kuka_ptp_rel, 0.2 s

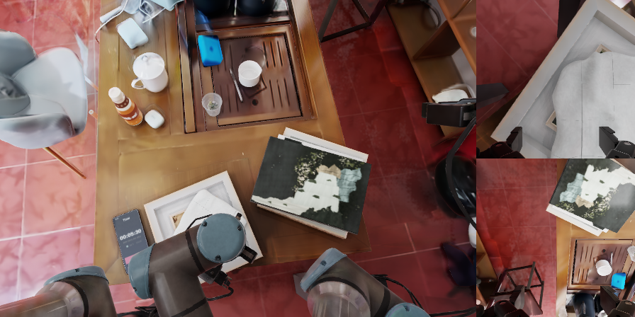R joints 44 -128 110 -96 -70 -41, 373 -366 439, 51 -2 -86, 1 100 -2, 88. L joints 17 -99 139 -130 -90 -34, 223 21 79, 1 0 -100, 64 77 0, 87. Camera 201 0 851, 30 -4 -95, -13 -99 0

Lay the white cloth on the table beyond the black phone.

L: PTP_REL {A1 0.02, A2 0.00, A3 -0.12, A4 0.10, A5 0.01, A6 -0.01}
